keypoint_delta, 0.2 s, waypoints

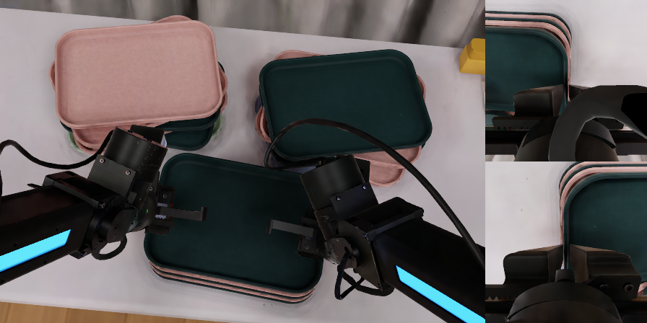R 134 820 293, -4 94 35, -98 -10 18, 6. L -93 823 338, 17 90 40, -98 11 18, 6. Camera 898, 3 90 44, 100 -3 0

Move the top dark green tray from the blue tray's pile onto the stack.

R501500500496499501508501500 L501498501504498502492500504
